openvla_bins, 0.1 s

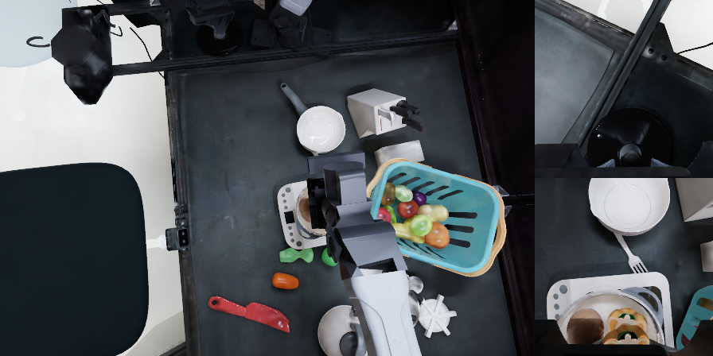R 137 71 618, 5 -25 97, 99 -12 -8, 46. L -120 -373 700, -26 40 88, -59 -79 19, 41. Camera 704, 0 -12 -99

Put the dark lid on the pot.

128 128 128 128 128 128 142 128 129 128 128 129 128 108
